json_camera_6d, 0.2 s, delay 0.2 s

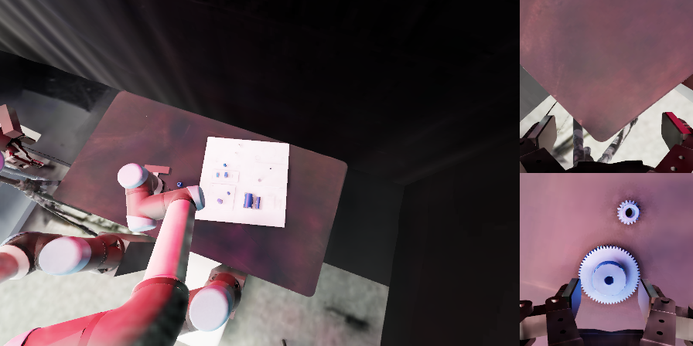R -375 96 935, -1 31 95, 100 9 -2, 47. L -725 -64 730, 0 30 95, 51 82 -26, 85. Camera 976, 0 -30 -95
{"right": {"position": [-0.375, 0.096, 0.935], "rotation": [0.091, -0.947, 0.308, 0.996, 0.089, -0.023], "gripper": 0.047}, "left": {"position": [-0.725, -0.064, 0.730], "rotation": [0.857, -0.490, 0.159, 0.515, 0.818, -0.256], "gripper": 0.085}}

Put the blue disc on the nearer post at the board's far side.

{"right": {"position": [-0.377, 0.104, 0.959], "rotation": [0.091, -0.946, 0.310, 0.996, 0.088, -0.023], "gripper": 0.048}, "left": {"position": [-0.725, -0.064, 0.730], "rotation": [0.857, -0.490, 0.160, 0.515, 0.818, -0.255], "gripper": 0.085}}
